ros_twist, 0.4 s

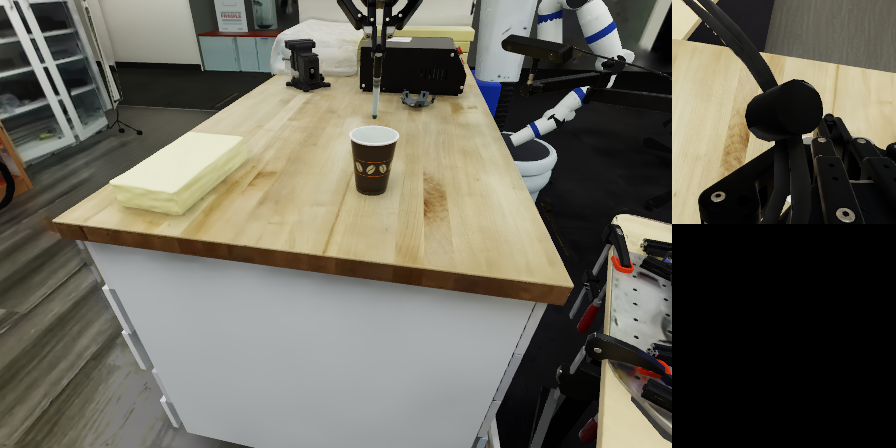R 559 112 251, -29 49 -82, 86 50 0, 10. Camera 290 626 333, 46 -68 -57, -83 -56 -1

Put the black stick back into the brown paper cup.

twist: {linear: {x: -0.002, y: -0.002, z: -0.130}, angular: {x: -0.01, y: 0.00, z: 0.00}}
gripper: {position: 0.000}
